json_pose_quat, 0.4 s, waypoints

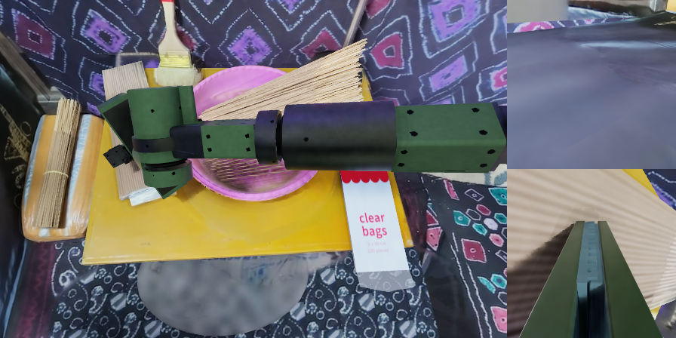R 567 99 275, 58 42 -70, 57 41 71, 0. L 453 382 598, 78 4 -62, -62 -2 -78, 86. Camera 267 -98 782, 41 -3 -91, -5 -100 2
{"right": {"position": [0.567, 0.099, 0.275], "rotation": [0.175, 0.419, 0.821, 0.346], "gripper": 0.000}, "left": {"position": [0.453, 0.382, 0.598], "rotation": [0.316, -0.648, 0.626, -0.298], "gripper": 0.086}}

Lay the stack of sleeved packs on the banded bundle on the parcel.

{"right": {"position": [0.551, 0.097, 0.274], "rotation": [0.175, 0.418, 0.823, 0.344]}}
